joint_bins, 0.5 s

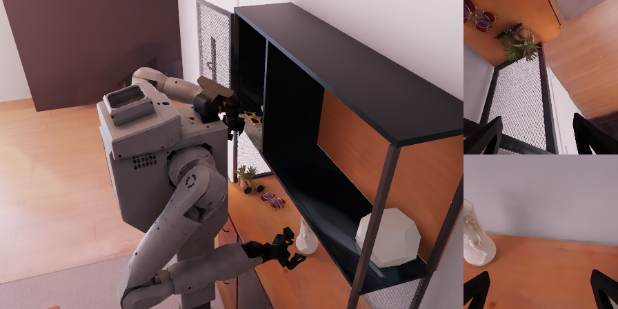R joints 44 -3 -3 133 -4 -20 1, 366 -238 303, 93 2 -36, 2 -100 0, 89. L joints 53 91 -62 -134 -27 7 89, 386 414 477, 17 33 -93, -80 60 6, 64. Torso joints -65. Base. Head 17 57. Camera -327 -1143 1521, 34 75 -56, 91 -41 0

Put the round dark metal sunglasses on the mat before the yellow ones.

128 128 128 128 128 128 128 252 104 113 103 119 40 108 136 183 128 128 128 128 128 128
